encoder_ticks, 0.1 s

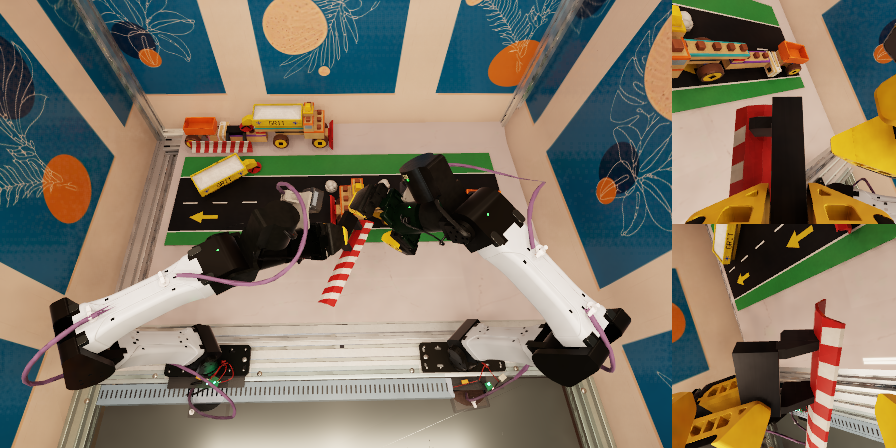R joints 42 69 86 -64 -13 72, 200 -76 312, 34 61 -72, -28 -66 -70, 92. L joints -60 65 63 -25 0 -51, 186 -12 292, 45 -77 -45, -36 -62 70, 15. Camera -166 -1 943, 50 -1 -87, -1 -100 0
2529,2829,3024,1320,1901,2862,92,1368,2785,2762,1766,2050,1468,15

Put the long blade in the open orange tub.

2528,2823,3014,1331,1908,2865,93,1368,2785,2762,1766,2050,1468,0
